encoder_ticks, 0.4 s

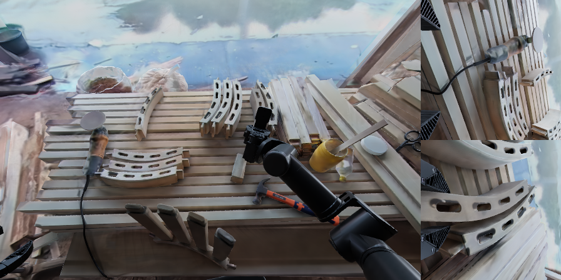R joints -38 -25 35 -85 -71 24 -71, 654 -274 87, 70 -42 -57, -52 -85 0, 46. L joints 24 42 50 -103 15 33 -70, 376 546 148, 71 -40 -58, -50 -86 -1, 105. Camera 163 36 761, 57 -11 -81, -19 -98 0
1614,1766,2451,1086,1239,2322,1244,46,2316,2529,2619,876,2223,2425,1249,105

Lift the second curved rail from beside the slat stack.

1607,1771,2454,1107,1247,2317,1259,46,2316,2529,2619,876,2223,2425,1249,105
